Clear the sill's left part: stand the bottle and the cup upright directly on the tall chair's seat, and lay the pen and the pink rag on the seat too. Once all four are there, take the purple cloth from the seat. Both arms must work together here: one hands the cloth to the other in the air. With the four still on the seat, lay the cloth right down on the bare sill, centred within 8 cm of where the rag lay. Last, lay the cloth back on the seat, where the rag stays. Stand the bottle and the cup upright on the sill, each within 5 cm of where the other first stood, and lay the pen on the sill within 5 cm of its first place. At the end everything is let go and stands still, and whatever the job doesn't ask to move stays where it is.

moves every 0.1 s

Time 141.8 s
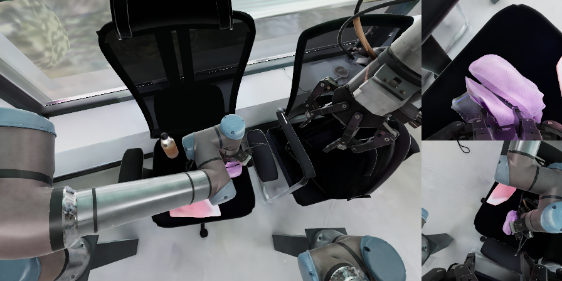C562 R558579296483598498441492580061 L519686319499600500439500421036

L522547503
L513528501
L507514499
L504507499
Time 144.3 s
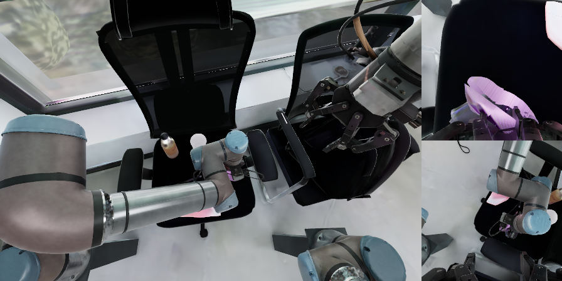C562 R558579296483598498441492580061 L524701315500600500403500476034

L499507495500517500490
L498505497500510500468
L499503499500505500474
L499502499500502500480
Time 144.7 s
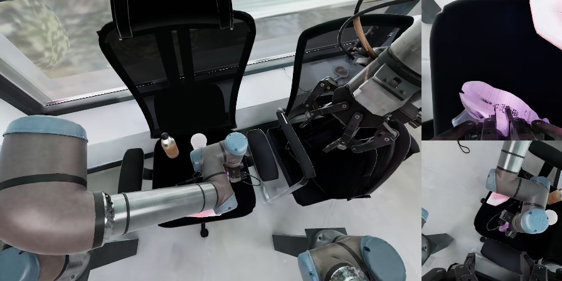C562 R558579296483598498441492580061 L523702314500600500401500487014

L499502500500501500486
L499501500500500500490
L499501500500500500490
L499501500500499500490
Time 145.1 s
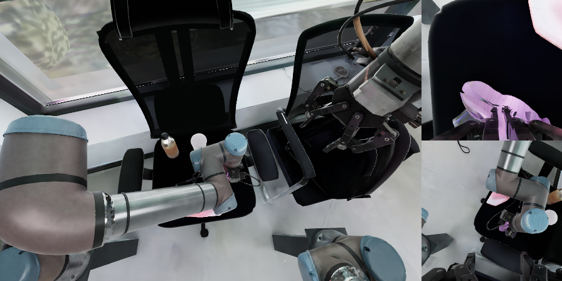C562 R558579296483598498441492580061 L523702314500600500401500488010

hold
hold
hold
hold
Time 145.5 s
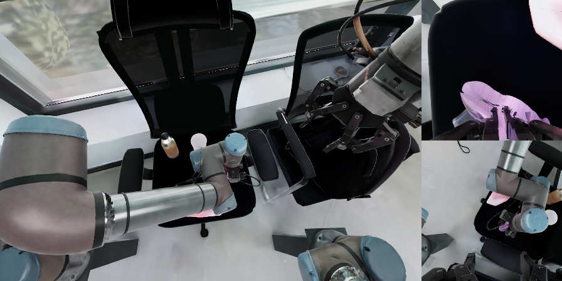C562 R558579296483598498441492580061 L523702314500600500401500487010

hold
hold
hold
L501499500500501500540
